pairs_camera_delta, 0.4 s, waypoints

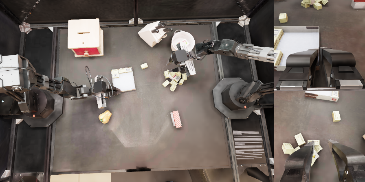R 154 -111 873, -67 29 69, -30 -95 11, 27. L -90 1 911, 89 -4 45, 15 96 -22, 1. Camera 917, 0 -22 -98

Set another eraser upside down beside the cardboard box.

R: position x=+50 y=+5 z=+5 rotation rx=-2.9 ry=-0.7 rz=-2.6 grip=-1 | L: position x=+0 y=+0 z=+0 grip=-1
